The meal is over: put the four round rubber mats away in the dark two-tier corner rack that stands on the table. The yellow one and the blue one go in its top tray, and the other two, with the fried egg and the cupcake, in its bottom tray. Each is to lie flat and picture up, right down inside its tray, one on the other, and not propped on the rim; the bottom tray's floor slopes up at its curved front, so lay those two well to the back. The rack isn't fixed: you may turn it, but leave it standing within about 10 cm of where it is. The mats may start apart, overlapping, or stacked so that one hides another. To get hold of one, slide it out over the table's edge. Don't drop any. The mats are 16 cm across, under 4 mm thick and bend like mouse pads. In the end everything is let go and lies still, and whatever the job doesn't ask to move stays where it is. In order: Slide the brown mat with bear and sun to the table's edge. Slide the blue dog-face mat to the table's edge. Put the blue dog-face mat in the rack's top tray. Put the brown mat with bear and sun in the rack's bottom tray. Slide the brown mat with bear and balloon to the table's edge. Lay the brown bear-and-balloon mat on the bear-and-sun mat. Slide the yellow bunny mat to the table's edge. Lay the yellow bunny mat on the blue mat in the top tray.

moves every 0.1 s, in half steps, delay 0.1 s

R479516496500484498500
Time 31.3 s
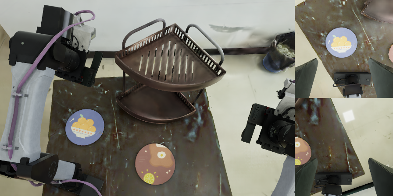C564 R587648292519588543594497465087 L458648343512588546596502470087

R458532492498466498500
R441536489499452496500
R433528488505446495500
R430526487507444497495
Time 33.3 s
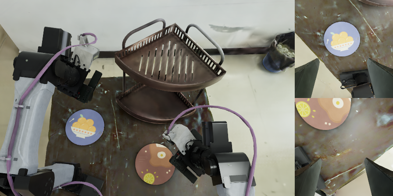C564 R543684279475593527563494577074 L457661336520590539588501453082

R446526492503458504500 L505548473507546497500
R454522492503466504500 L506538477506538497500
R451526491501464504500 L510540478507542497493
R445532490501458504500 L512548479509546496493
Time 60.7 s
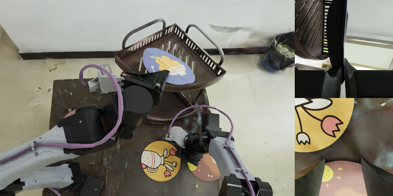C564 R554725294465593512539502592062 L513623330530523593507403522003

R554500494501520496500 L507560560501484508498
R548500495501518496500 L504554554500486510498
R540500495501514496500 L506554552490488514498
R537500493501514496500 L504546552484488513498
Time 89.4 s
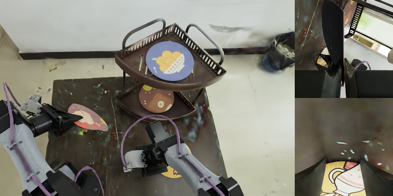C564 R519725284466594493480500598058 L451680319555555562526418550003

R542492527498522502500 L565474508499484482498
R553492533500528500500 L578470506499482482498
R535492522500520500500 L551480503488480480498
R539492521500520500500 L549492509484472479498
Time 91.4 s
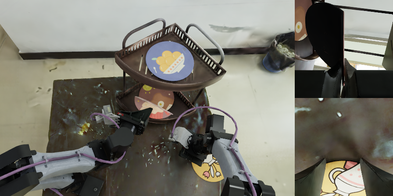C564 R558725294468594514541500591058 L508685330534520592503402520003

R546494497498520500500 L507540560506478509498
R538494499500518500500 L507528572507480503498
R533492500500514500500 L507522568505484503498
R515468503495518507500 L508532566503488506498
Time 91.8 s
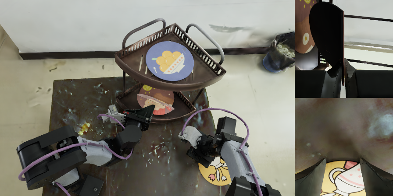C564 R565725293470594518551500586059 L509695338526520595505402519003

R503444507490524512500 L515532570504490501498
R501442518496522511500 L515530560503490504498
R516454521497530517500 L506534531491492506498
R523466506492538524500 L500532510481492508498
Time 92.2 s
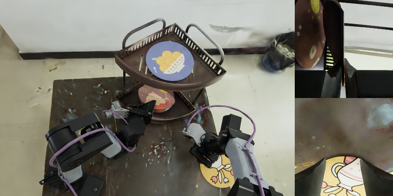C564 R566719291467594513558509581059 L511702344523522595508403521003

R535474502489544529500 L498524511471492506498
R535482500487544531500 L504498520469490496498
R536484499488544533500 L513488538466490492498
R536482499488544533500 L516490552464490493498
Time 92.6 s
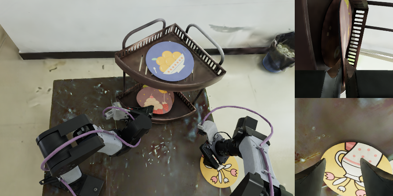C564 R571718288460591513571522567059 L510710343518544588518410541003

R537482501490544532500 L518492562462490495498
R537484503490544532500 L520492561464490495498
R539484501490544532500 L522482551480492490498
R541484500487544531500 L517486535492494491498
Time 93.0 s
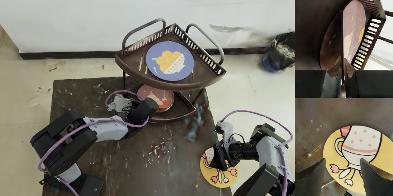C564 R577717285449585514579540547059 L511712348514564576519423561003

R543484500487544531500 L506492521499494496516
R543484502487544531500 L502492520502494498516
R545486500487544529500 L497476507504494499517
R545486500487544529500 L493464493505496503505
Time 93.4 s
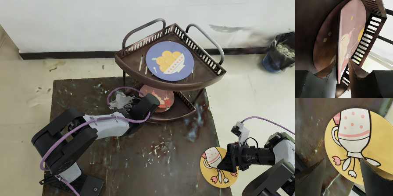C564 R584716282440578517579556525059 L512713348516567573517425564019

R546486497487546529500 L488444482507498505507
R546486497487546529500 L491426473511500504505
R543488500489542527500 L484420468514504508506
R539488503490538524500 L479420465513506514500
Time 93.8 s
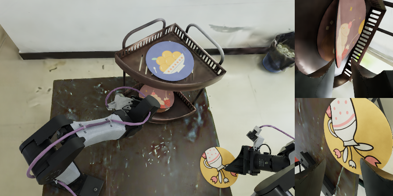C564 R590715279434571524573568503059 L511706342517568571522427565027

R535488504490536522500 L477424466513508516500
R537488501490536522500 L480422467514504512521
R539488501488536523500 L482412471514498508521
R537490501490534520500 L486412480515494503511
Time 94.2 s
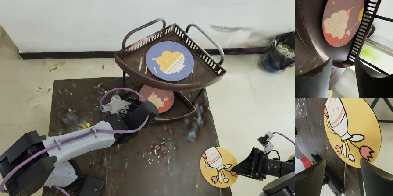C564 R595714278430565530565575486059 L508697332517569570532429563044

R537502501490534520500 L496426503516492497500
R536510499488536523500 L499446518515490495500
R529526501491528518500 L498466521512490498500
R519532505496520513500 L498470521510490498500
